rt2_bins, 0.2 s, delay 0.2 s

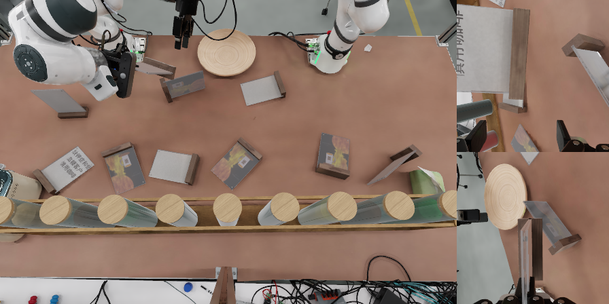R 330 -294 384, -59 23 -77, 72 -28 -63, 7. L 183 -162 317, 64 -22 -74, -72 18 -67, 75. Camera 874 19 1046, -35 0 -94, -1 100 0

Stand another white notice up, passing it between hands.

0 129 115 127 127 122 131 255 127 145 126 125 135 146 26
